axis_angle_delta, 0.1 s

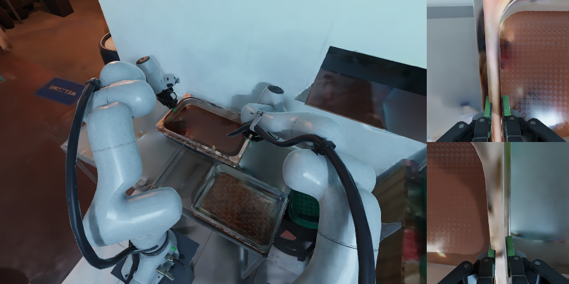R 622 143 137, -10 18 -98, -3 -98 -18, 17. L 633 613 141, 17 -19 -97, -4 -98 19, 17. Camera -90 -27 1066, 53 28 -80, 46 -89 0

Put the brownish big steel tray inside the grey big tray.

right position: 0.1 0.3 -1.1; rotation: 0.56 0.79 -0.26 1.1; gripper: 0.0
left position: 0.2 0.3 -1.2; rotation: 0.69 0.04 -0.73 0.7; gripper: 0.0
